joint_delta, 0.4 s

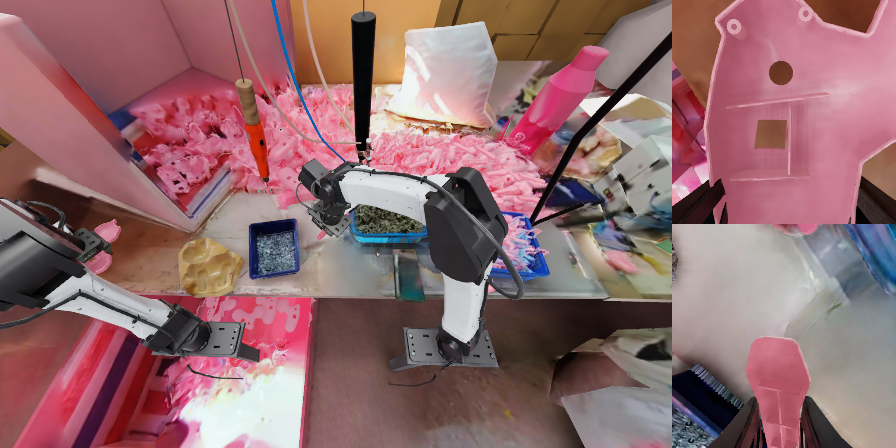R joints 47 112 86 -50 0 84, 291 1 88, 17 18 -97, -58 -78 -24, 24. L joints 61 98 68 -45 0 3, 173 627 91, 13 22 -97, 86 -52 -1, 63. Camera -85 -48 663, 56 3 -82, 3 -100 -2

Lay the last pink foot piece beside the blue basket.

R513417394514522565495 L463345375457531608495
